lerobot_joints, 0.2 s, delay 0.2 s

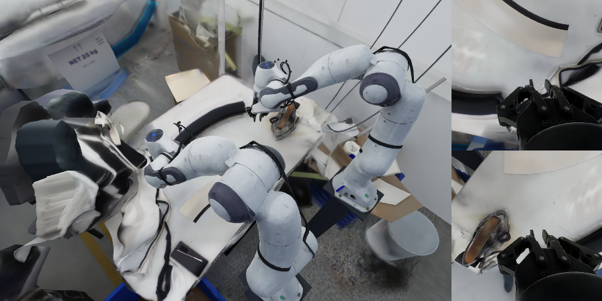R joints 11 11 1 -123 1 134 45, 548 -188 151, -1 2 -100, 58 82 1, 27. L joints -4 18 10 -119 -5 135 -14, 573 355 111, -3 -3 -100, -37 93 -1, 35. Camera 17 525 1139, 42 -38 -83, -67 -74 0
{"right_j1.pos": 11.0, "right_j2.pos": 11.2, "right_j3.pos": 0.7, "right_j4.pos": -123.4, "right_j5.pos": 1.4, "right_j6.pos": 134.4, "right_j7.pos": 44.9, "right_grip.pos": 31, "left_j1.pos": -4.1, "left_j2.pos": 18.4, "left_j3.pos": 9.7, "left_j4.pos": -119.4, "left_j5.pos": -5.4, "left_j6.pos": 135.4, "left_j7.pos": -13.6, "left_grip.pos": 40}

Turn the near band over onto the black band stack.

{"right_j1.pos": 13.4, "right_j2.pos": 1.5, "right_j3.pos": 2.4, "right_j4.pos": -137.1, "right_j5.pos": 0.4, "right_j6.pos": 139.1, "right_j7.pos": 51.4, "right_grip.pos": 39, "left_j1.pos": -2.2, "left_j2.pos": 11.2, "left_j3.pos": 11.3, "left_j4.pos": -130.0, "left_j5.pos": -2.7, "left_j6.pos": 139.1, "left_j7.pos": -7.9, "left_grip.pos": 40}
